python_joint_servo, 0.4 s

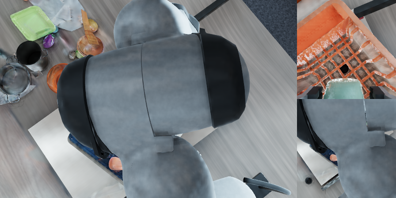R joints -9 25 -23 -152 101 162 -65, 247 -232 103, 19 5 -98, -34 -93 -12, 58. Camera 130 -9 1122, 14 -11 -98, -60 -80 0
arm.servo_j([-0.156, 0.444, -0.410, -2.649, 1.771, 2.819, -1.128])
arm.gripper.move(0.058)

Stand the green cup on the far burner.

arm.servo_j([-0.166, 0.455, -0.410, -2.640, 1.774, 2.794, -1.138])
arm.gripper.move(0.059)
